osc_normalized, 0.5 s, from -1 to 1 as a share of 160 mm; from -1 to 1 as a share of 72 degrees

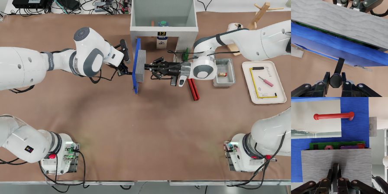R 392 20 228, 14 99 -6, -99 14 0, 10. L 381 139 211, 9 -36 -93, -97 -24 0, 23. Camera -89 21 1043, 35 1 -94, 0 -100 -1

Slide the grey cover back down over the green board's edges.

[0.000, 0.004, -0.098, -0.004, 0.001, 0.000, 0.99, 0.001, 0.000, 0.006, 0.000, 0.000, 0.000, 1.00]
